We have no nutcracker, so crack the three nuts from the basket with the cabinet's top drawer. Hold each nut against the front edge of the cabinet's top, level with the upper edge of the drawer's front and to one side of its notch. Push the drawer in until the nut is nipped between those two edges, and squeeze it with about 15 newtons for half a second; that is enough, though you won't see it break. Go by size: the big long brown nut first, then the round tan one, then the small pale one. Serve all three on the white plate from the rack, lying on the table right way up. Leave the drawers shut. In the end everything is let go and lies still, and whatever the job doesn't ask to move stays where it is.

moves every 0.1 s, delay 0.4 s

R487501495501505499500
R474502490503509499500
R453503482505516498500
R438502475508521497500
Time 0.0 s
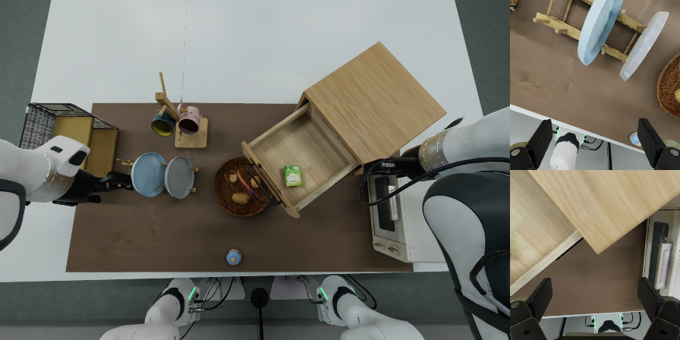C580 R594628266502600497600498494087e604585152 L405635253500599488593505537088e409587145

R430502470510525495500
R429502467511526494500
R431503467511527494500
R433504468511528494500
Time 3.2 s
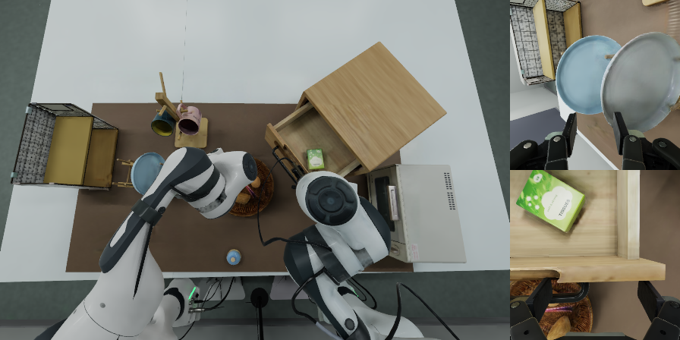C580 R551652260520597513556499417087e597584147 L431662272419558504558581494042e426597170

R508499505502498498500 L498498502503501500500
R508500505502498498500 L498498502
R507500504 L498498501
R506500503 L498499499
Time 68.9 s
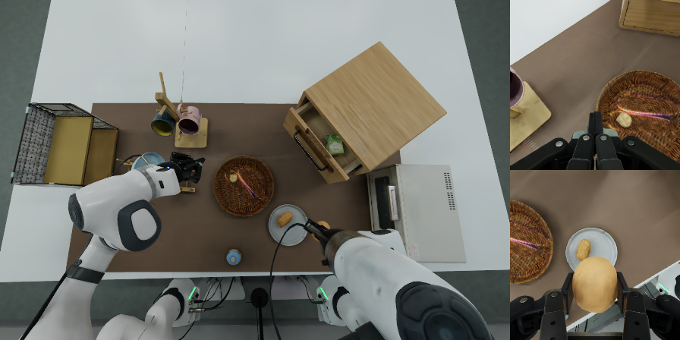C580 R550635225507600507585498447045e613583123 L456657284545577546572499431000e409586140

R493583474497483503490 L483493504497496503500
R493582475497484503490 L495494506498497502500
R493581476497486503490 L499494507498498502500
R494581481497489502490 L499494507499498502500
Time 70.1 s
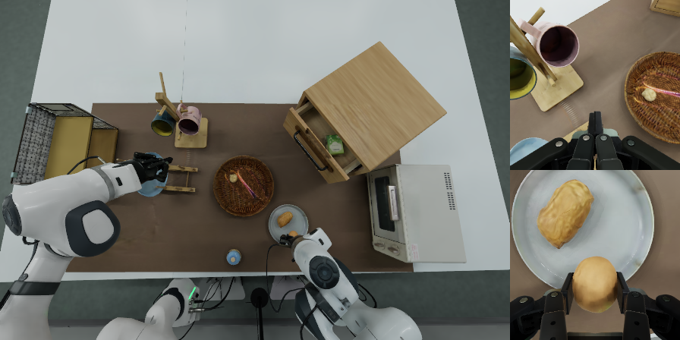C580 R547705208501600502598500482045e612583124 L433653283535582546579500439000e406586136

R491519495
R491515495
R492510495
R492505495
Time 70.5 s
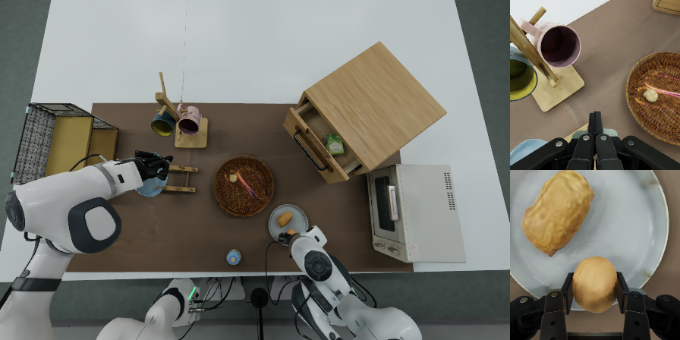C580 R546712208501600502598499482045e608583129 L433653285534582546580500439000e406586137

R492503495
R492502495
R492501495
R493501496
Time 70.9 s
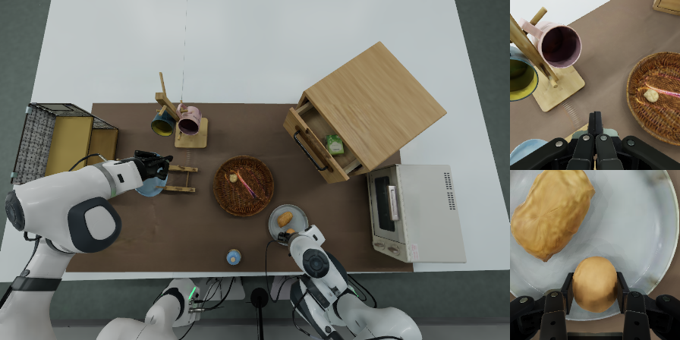C580 R546716208501600502598499482045e606583131 L432653285534582546580500440000e406586137

R495501498
R497500500
R498500502
R499499502
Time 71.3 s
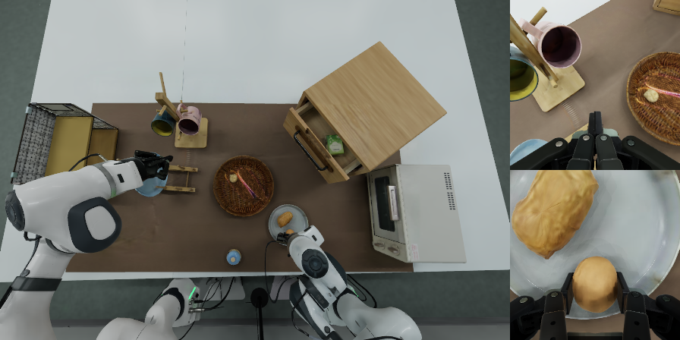C580 R545716207501600501598500483045e606583132 L432653285534582546580500440000e406586137

R499499502
hold
hold
hold
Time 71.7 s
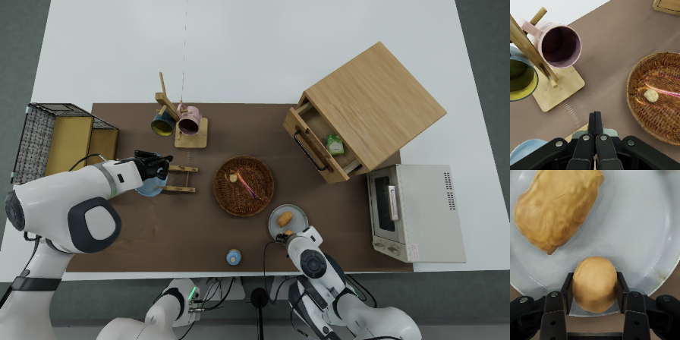C580 R545717206501600500599500483045e606582132 L432653285534582546580500440000e406586137

hold
hold
hold
hold
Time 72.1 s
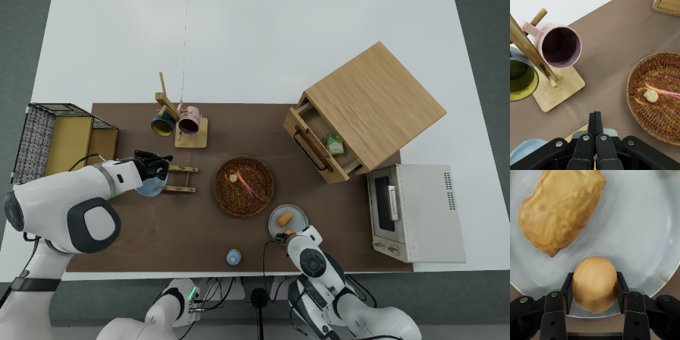C580 R544716207500600500599500483045e605582133 L432653285534582546580500439000e406586137

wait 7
R501499500500501500514
R500499500500501500514
R500499500500501500514
R500499500500500500509
hold
hold
hold
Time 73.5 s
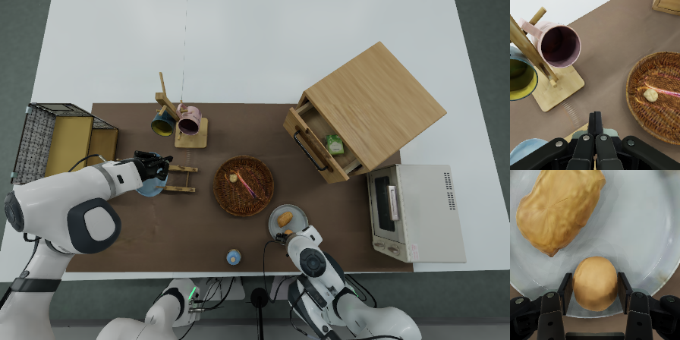C580 R544716207501600500599499483055e605582133 L432653284534582546579500439000e406586137

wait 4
R500486500
R500473500
R499456501
R499443502
R490443511503498502500
R482448521505496503500
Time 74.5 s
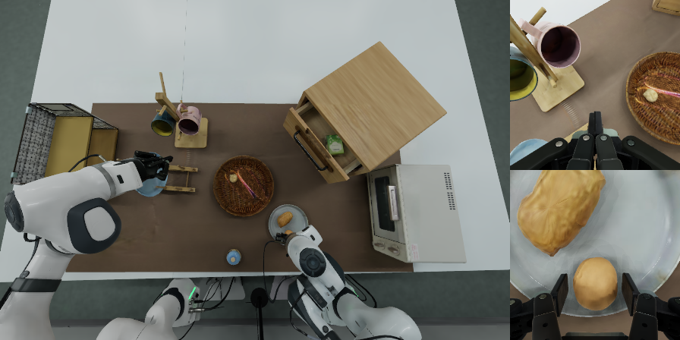C580 R544715207501600500599499483059e606583132 L432653284535582546579500439000e406586137

R468468536507492504500
R457486547508489504500
R448501555509486503500
R440510563509485503500
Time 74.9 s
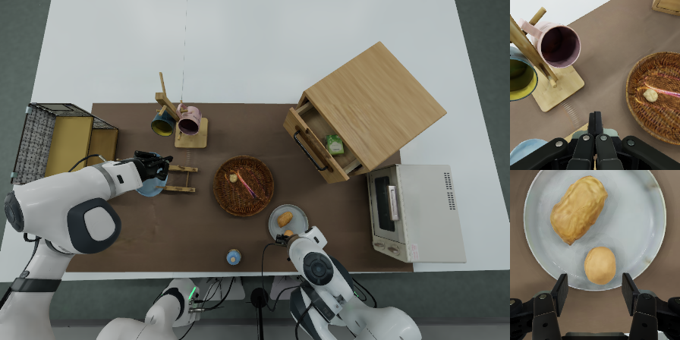C580 R542700209500600501599500483059e610583127 L432653284535582546579500439000e406586137

R437515567510485503500
R435516570510485503500
R435516570511484504500
R435515570511484504500
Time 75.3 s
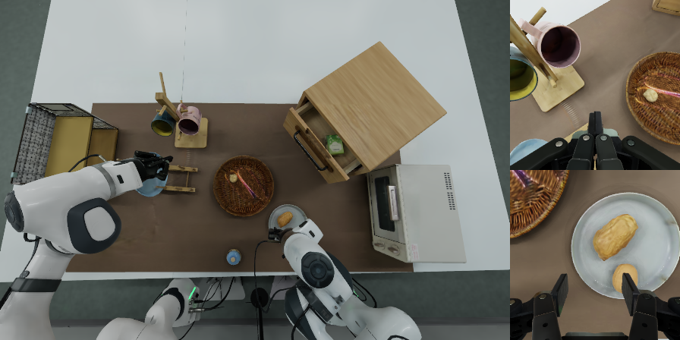C580 R531691220493599508599507492059e608583130 L432653284535582546579500439000e406586137

R434514569512484504500
R434513568512485505500
R440512561510486505505
R448511554509488504505
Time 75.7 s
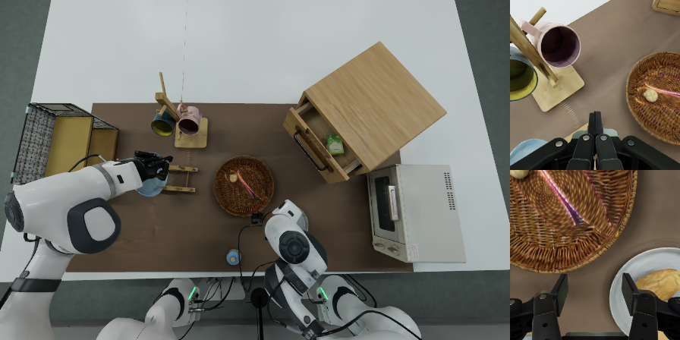C580 R517693235488598514599511504059e596584142 L432653284535582546579500439000e406586137

R463509538506491503500
R476507525504494502500
R486505515503496502500
R491503510503497502500
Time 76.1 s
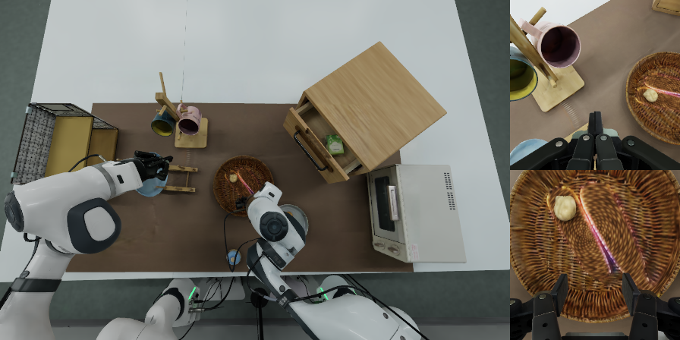C580 R499695254481596522597514520062e584589156 L432653284535582546579500439000e406586137

R493503507502498502500
R494503507502498502500
R495504506502498502500
R497504505
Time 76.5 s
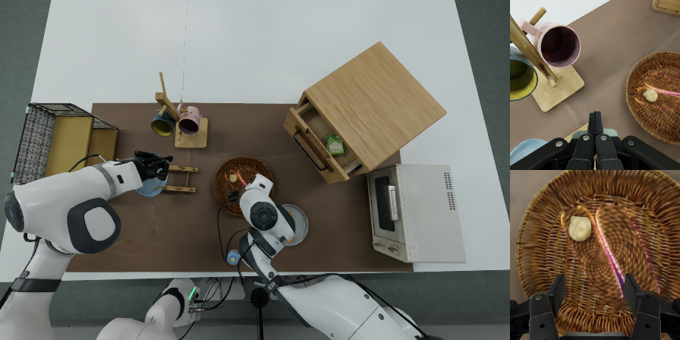C580 R493697260480595524596514524064e579593162 L432653284535582546579500439000e406586137

R498503502
hold
hold
R500498499
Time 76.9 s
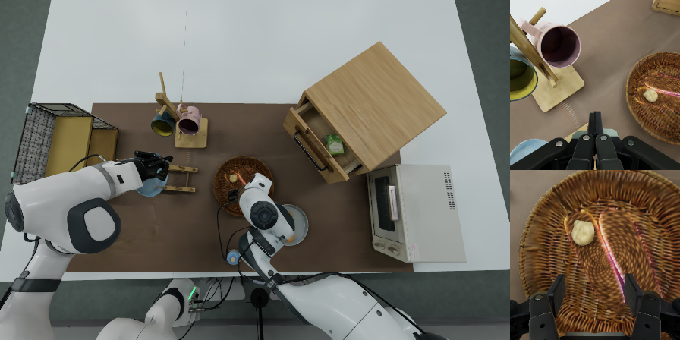C580 R492697261478594525595515526064e579593163 L432653284535582546579500439000e406586137

hold
hold
hold
hold
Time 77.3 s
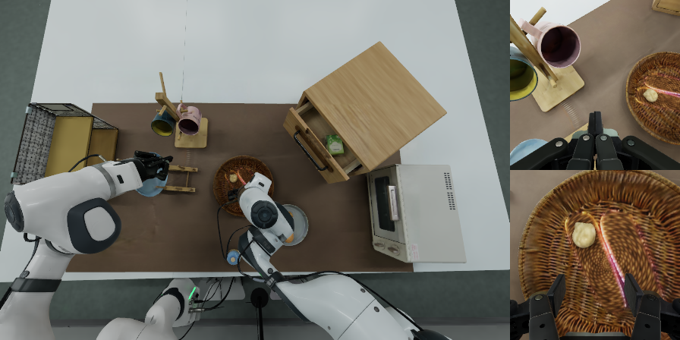C580 R492698262477594526595516527064e579594163 L432653284535582546579500439000e406586137

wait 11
R501501499
R501501499
R495505506495500495500
R488508514491500491500
R477513526485500486500
R467517537483500484500
R469519536487500487500
R468528538489500488500
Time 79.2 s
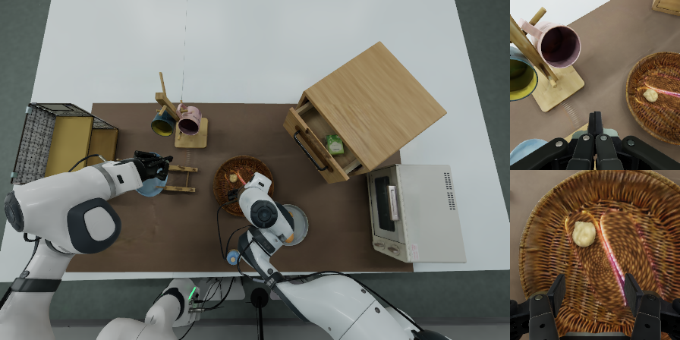C580 R492697261478594525595516527064e579594163 L432653284535582546579500439000e406586137

R471534536489500488500
R477539529493500491500
R482542524497500494500
R488540517499500496500
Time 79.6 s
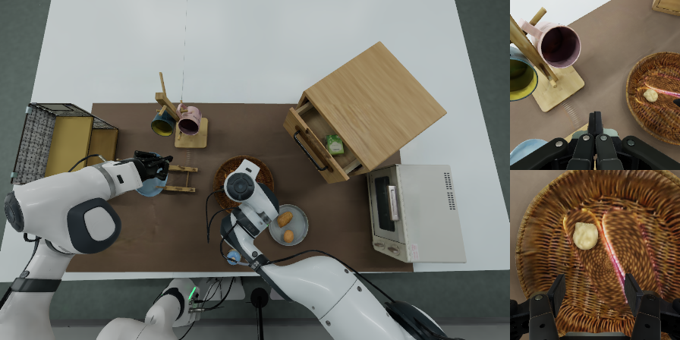C580 R488698265490599510596507525064e571602172 L432653284535582546579500439000e406586137

R493533511500500496500
R495524509501500497500
R496518508502500497500
R497512508502500498500
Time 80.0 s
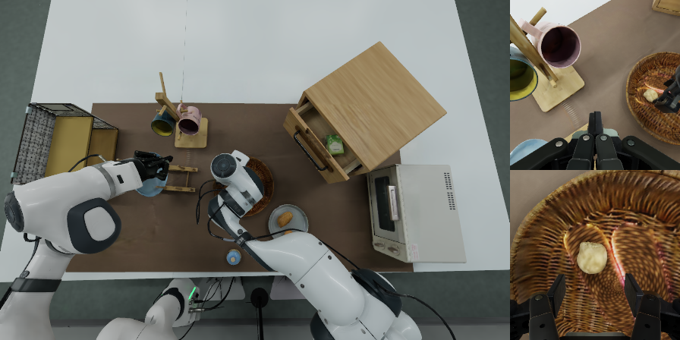C580 R482707271497600500597503525064e562617183 L432653284535582546579500439000e406586137

R497509509502500498500
R497507509503500498500
R497506509503500498500
R497506509503500498500
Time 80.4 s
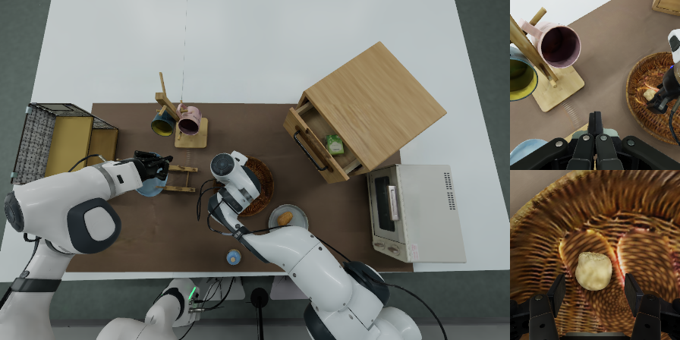C580 R481715272499600498597502525064e560622186 L432653284535582546579500439000e406586137

R497506509503500498500
R498506508502500498460
R499505506502500498460
R500503504501501499460
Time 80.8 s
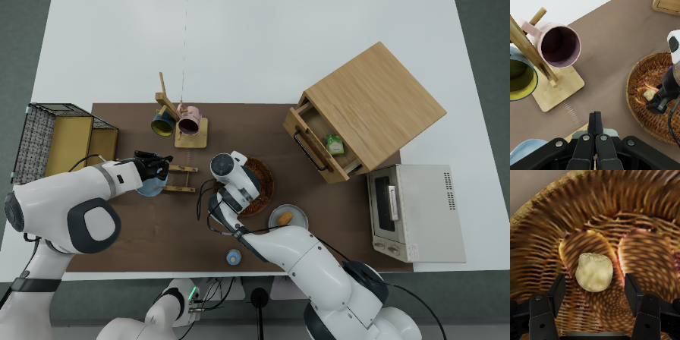C580 R481716272499600498597502525064e560623186 L432653285535582546579500439000e406586137

R501500502501501499460
R501499500500501499461
R502499499500501500461
R502499498500501500461
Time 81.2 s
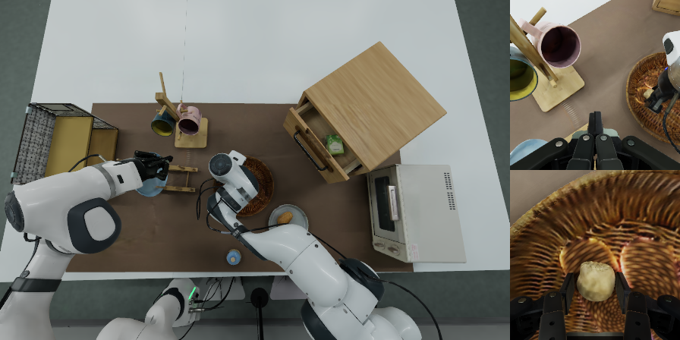C580 R480717274500600500597500526043e559625186 L432653285535582546579500439000e406586137

R502499498
R502499498
R502499498
R502499498
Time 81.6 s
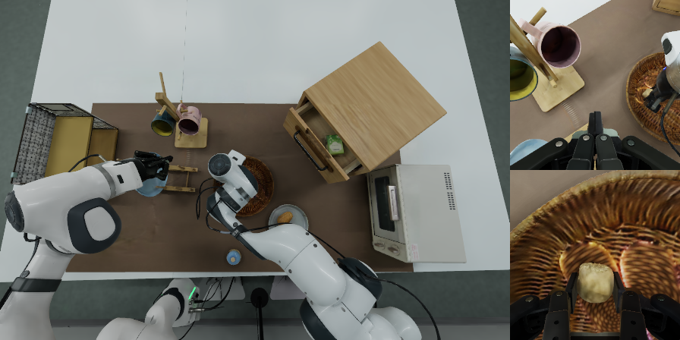C580 R480717274500600501597500526038e559625187 L432653285535582546579500439000e406586137

R502485498
R502471498
R505453497500502500490
R508439496500503499490
R518432493501508499490
R526432490501512499490
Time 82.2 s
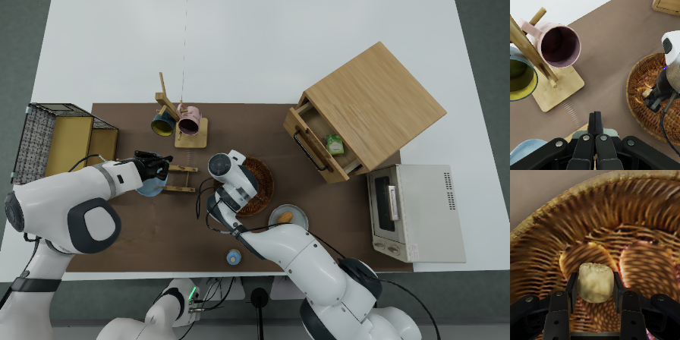C580 R480717274500600501597500525038e559625186 L432653285535582546579500439000e406586137

R540435485503519498490
R552438480503524497490
R560440475504528497490 L515502499501502499500
R564440471504529497490 L530504499502503498500
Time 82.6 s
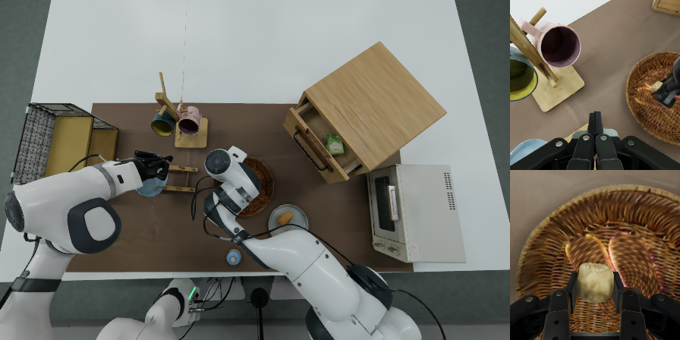C580 R482701275500600502598500520038e561619184 L432653285535582546579500439000e406586137

R565440468504529497490 L554507498503506496500
R565441467504529498490 L571511498504507495500
R564442467504529498490 L580513497505508495500
R563444468504530498490 L582514497505509495500
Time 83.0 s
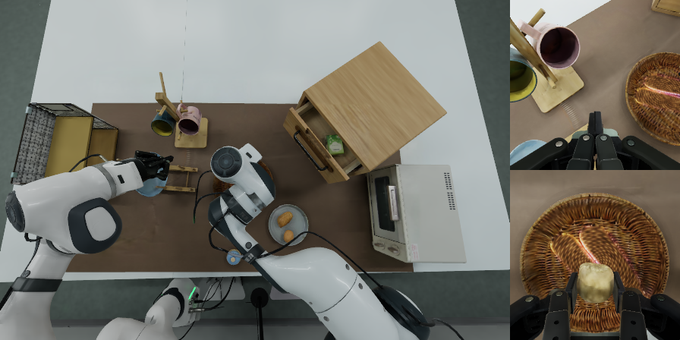C580 R494681274503600507600498496038e568607176 L434653285535581546579500439000e407586137

R562444469504530498490 L582514497505509495500
R561445470504529498490 L581513498506509494500
R561447474505528498490 L580512499506509494500
R562449478505527498490 L581512501506509494500
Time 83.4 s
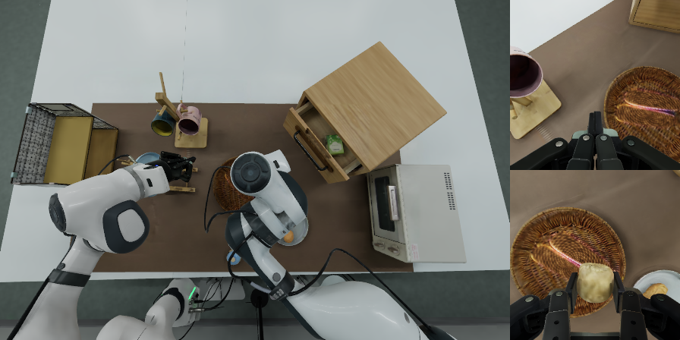C580 R512662268508599511594496465038e579594165 L455655284543577547574499433000e409586139

R565454486504525499490 L582510503506509495500
R568458494503523499490 L584509505506509494500
R570468507502518499490 L586508507506509494500
R571476518502513499490 L587508508506509494500
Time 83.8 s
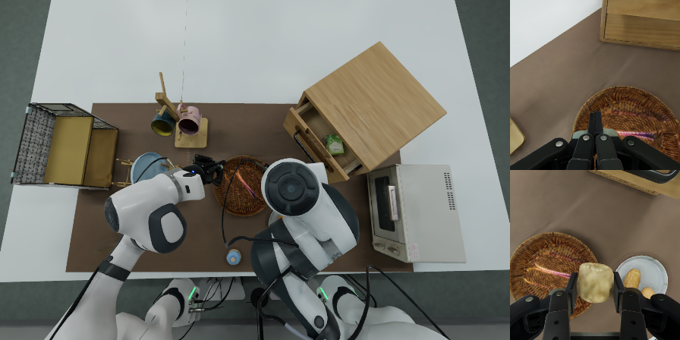C580 R528646264513598513580497440038e587588156 L478659282551572546568498427000e413586143

R569487529501508500490 L586508510506509494500
R566494537500503500490 L586509512506508494500
R557500538 L580510518505507494500
R547503540499497500490 L574511523504505495500
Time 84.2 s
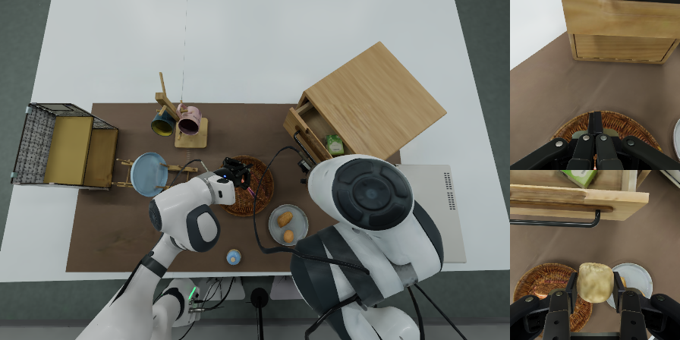C580 R552631263519597514561500421038e596585150 L505663280561566545560499420000e422589151

R529512534500496500490 L566514532503503496500
R515520528500496501490 L560516539502502497500
R502527520500495502490 L549512538502501497500
R496532513500495502490 L540508535
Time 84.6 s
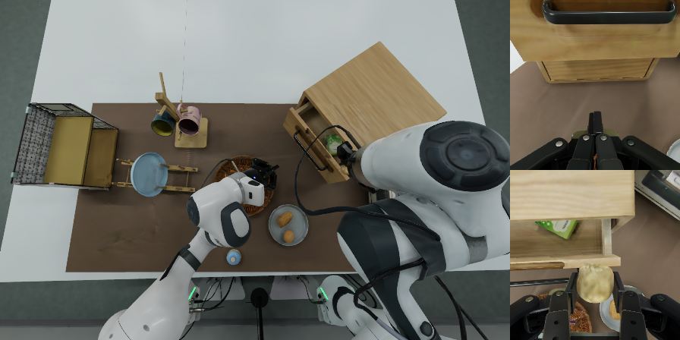C580 R572629270520597513554500416038e599585151 L526667279567561542554500416000e431593159

R493530508500495503490 L533502530
R493526504500496503490 L528496526
R496520504500496503490 L520494520
R498516505500497503490 L513494514
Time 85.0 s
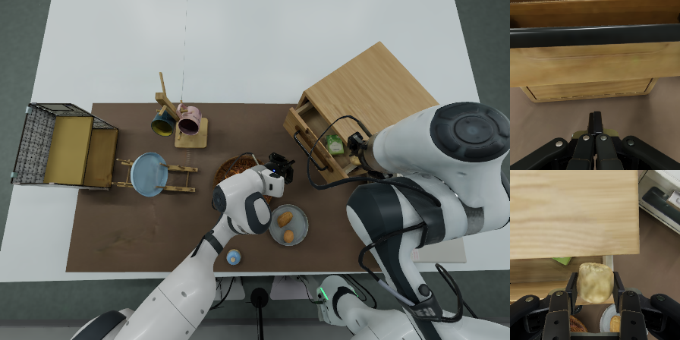C580 R582634278522597513554499416038e598586155 L544673286570559541550501414000e441602170

R501511506500497503490 L508495509
R502508508501497503490 L505495507
R501506508501497503490 L504495505
R501505508501497503490 L503496505
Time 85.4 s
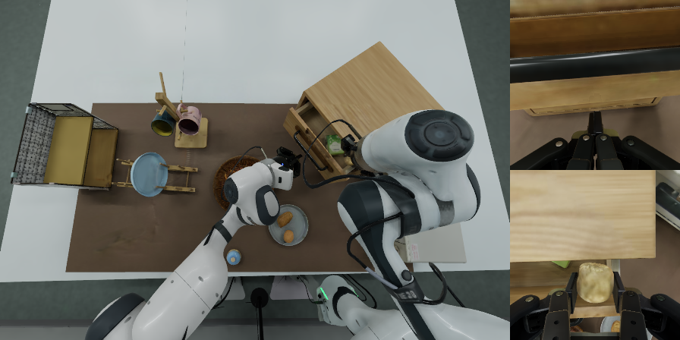C580 R582640279522597512555498416038e598586156 L551674292570558542550502413000e446607174

R501505507501497503490 L503497504
R501505507501497503490 L502499502
R501505507501497503490
R501505507501497503490
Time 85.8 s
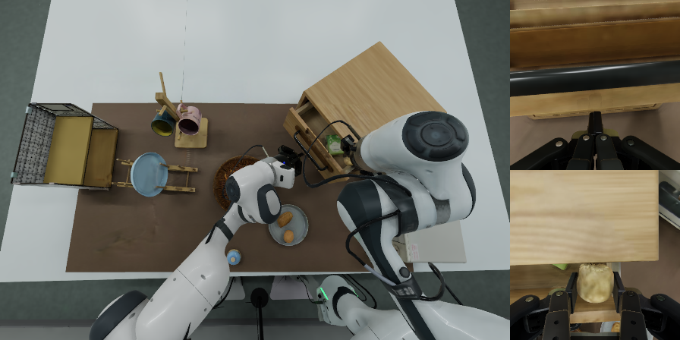C580 R582642279522597512555498416038e598586156 L552673293570557542550502414000e447608175

R502504506501497502490
R503502505
R503501504
R504500504
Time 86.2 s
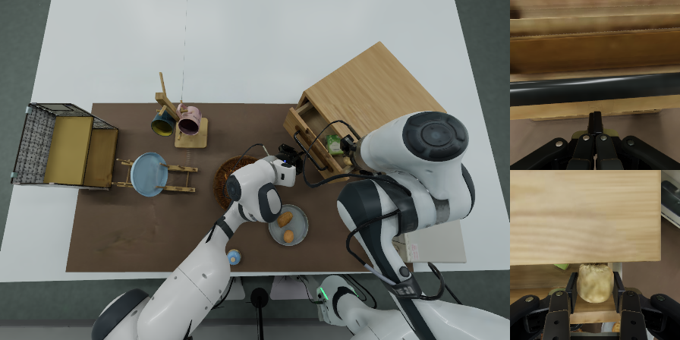C580 R582642280521597512555498417038e598586156 L553673294570557543551501414000e448609176

R504500504
R504500504 L502500501
R504500504 L506500504
R504500504 L510500507
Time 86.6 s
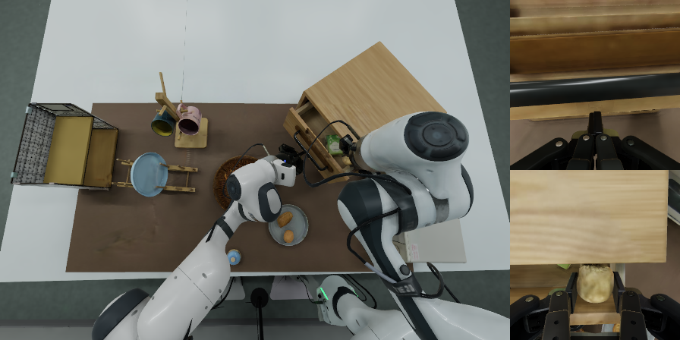C580 R582643280520597513556499417038e598586156 L553673294570557542551501414000e448609176

R504500504 L513500510
R504500504 L513501510
R504500504 L514501510
R504500504 L516502512
R504500504 L517502513
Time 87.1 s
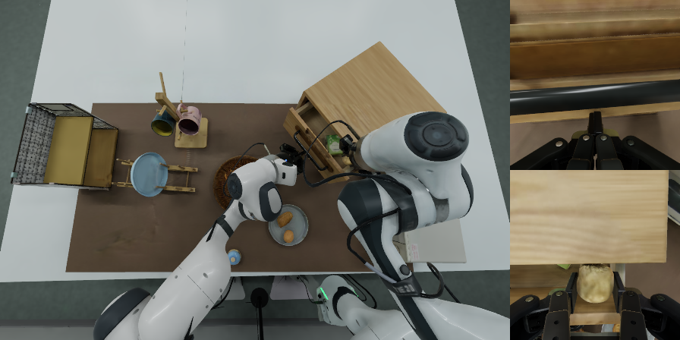C580 R582643280520597513556499417038e598586156 L554673294570558541550500414000e448610176

R504500504 L518502513
R504500504 L517502512
R504500504 L516501511
R504500504 L517501512
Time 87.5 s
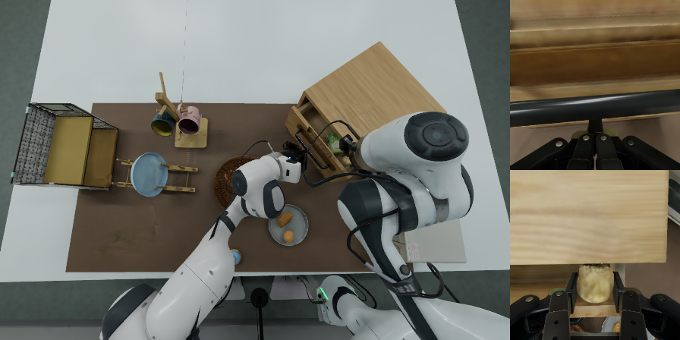C580 R582643280520597513556499417038e598586156 L557673297570558541550500414000e450612177

R503500504 L517501512
R503500504 L517501512
R503500503 L517501512502498498500
R503500503 L517501512502498498500
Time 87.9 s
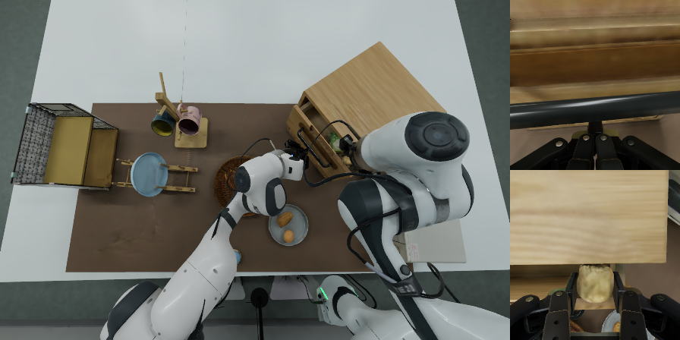C580 R582643280520597513556499417038e598586156 L558673298570559540550500413000e452614178

R503500503 L517501512502499498500
R503500503 L517501512503499498500
R503500503 L516501512503499498500
R503501503 L516501511503499498500
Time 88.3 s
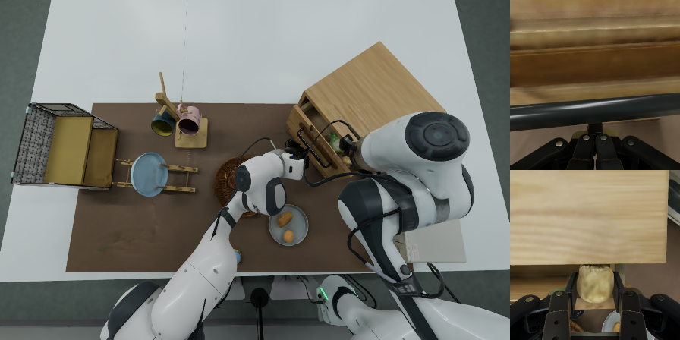C580 R582643280520597513556499417038e598586156 L558673298570560540550499413000e452614178

R503501503 L516501511503499498500
R503501503 L516501511503499498500
R503501503 L516501511503499498500
R503501503 L516501511503499498500
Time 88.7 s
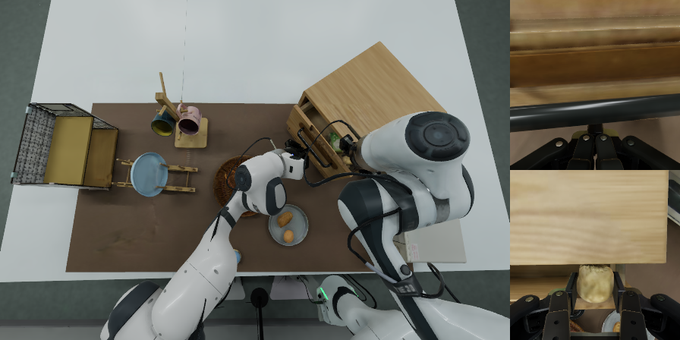C580 R582643280520597513556499417038e598586156 L558673298569560540550499413000e452614178

R503501503 L516501511503499498500
R503501503 L516501511503499497500
R503501503 L516501511503499497500
R503501503 L516501511503499497500
R503501503 L516501511503499497500
R503501503 L516501511503499497500
R503501503 L516501511503499497500
R503501503 L500500500500500500500
R503501503
R503501503 L499500499
R503501503
R503501503
R503501503
R503501503
R503501503
R503501503
R503501503
R503501503
R503501503
R503501503 L496499497502499498500
R503501503 L492499495503498497500
R501495502 L492499495503498497500
R499490500 L492499495503498498500
R498473500 L492499495
R498456499 L492498495
R493448483499501501490 L492498495
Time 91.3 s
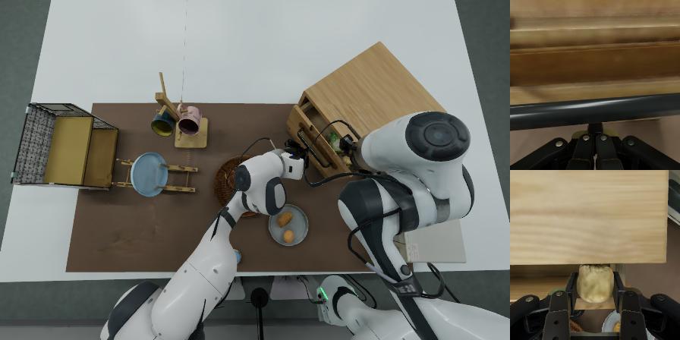C580 R582643280520597513556499417038e598586156 L558673298570559540550499414000e452614178

R487448466498504502490 L492498495
R476465443497507503490 L493499494
R467481426497510504490 L495499495
R462493414496512505490 L496499497
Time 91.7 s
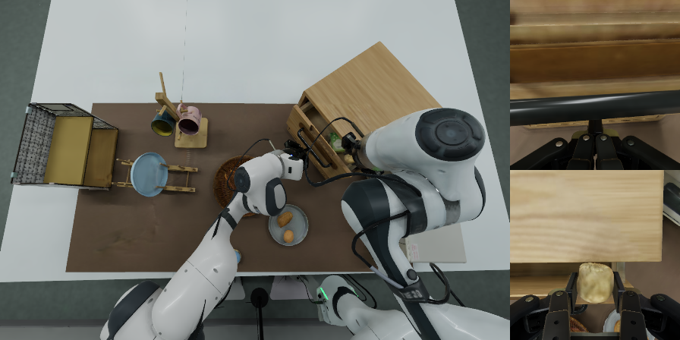C580 R582637281519597515556501417038e599586155 L558673298570559541551499414000e452614178

R463502406496513505490 L498499499
R467511404496514505490
R469519403497515505490
R472534408497516506490 L502501501
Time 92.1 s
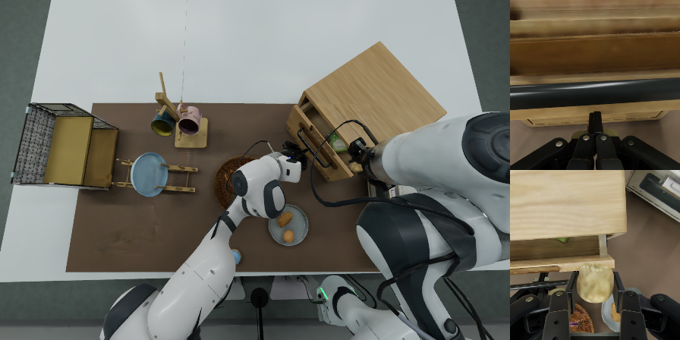C580 R577627269517598512550502414038e601584149 L556673297570558542552500414000e450612177

R475546414497516506490 L502501501
R480561428497516507490 L502501501
R483572442498516507490 L502501502
R488581455499515507490 L501501502
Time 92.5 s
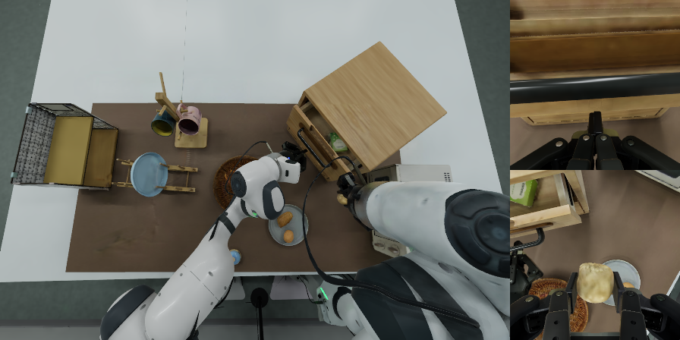C580 R567629246514599508538502407038e608583135 L556672296570558542552500414000e450611177

R491585464499514506490 L501501502
R493586470499514506490 L501501502
R494584473499514506490 L501501502
R494583476500513505490 L501501502
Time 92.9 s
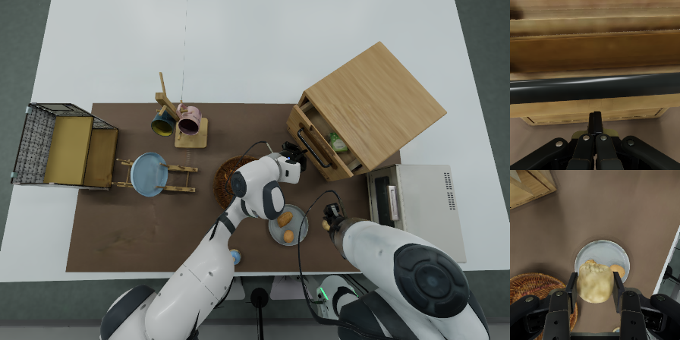C580 R561646229509600503523500403038e615583123 L556672296570558542552500414000e450611177

R494582478500512505490 L501501502
R495582481500510504490 L501500502
R495583485499508503490 L502500502
R496573490499505501490 L502499502
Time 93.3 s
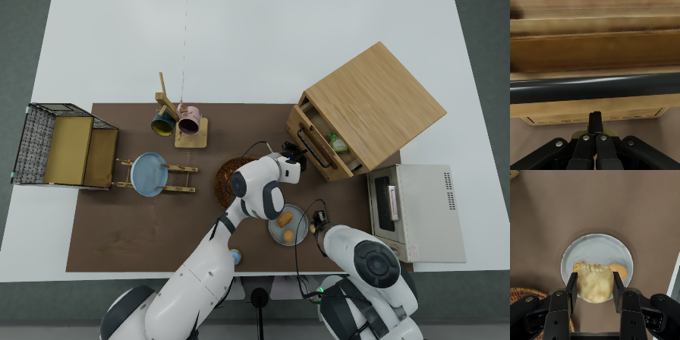C580 R559672222504600500511500401038e616584120 L556672296570558542552500414000e450611177

R495564494499503500490 L502499502
R495546496 L502499502
R494532498 L501499502
R494523498
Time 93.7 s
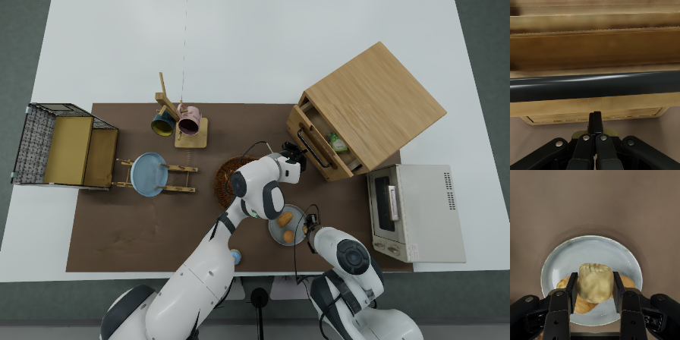C580 R559696218500600501502500400038e614584122 L556673296570558542552500414000e450611177

R494519498
R494519497
R494520497
R495515496
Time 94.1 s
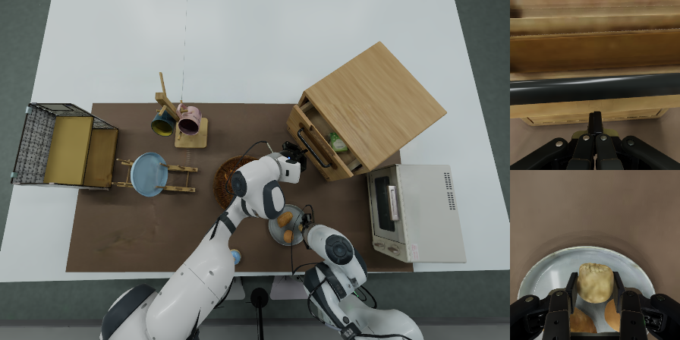C580 R559710217501600500501500400038e610583129 L556673296570558542552500414000e450612177

R495510496
R495505497
R494502497
R494501497
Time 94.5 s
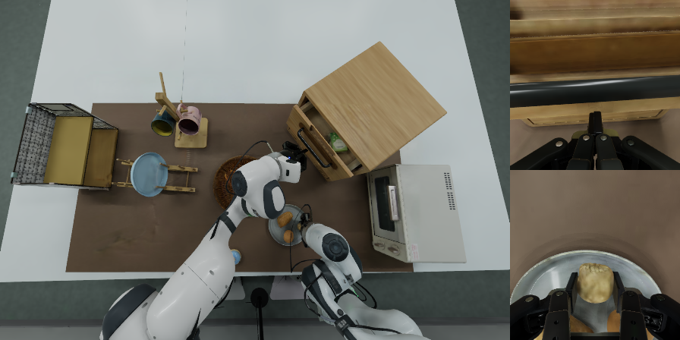C580 R559716218500600500501500400038e607582133 L556673297570557542552500414000e450612177

R495501497
R497501498
hold
hold
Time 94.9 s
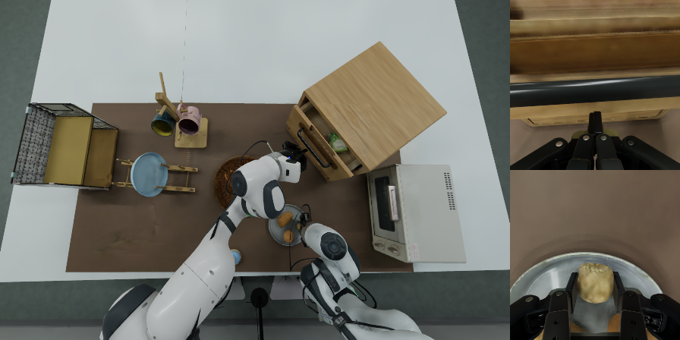C580 R559717217501600500501500400038e606582134 L556673297570557542552500414000e450612177

hold
hold
hold
R500500501500500500514
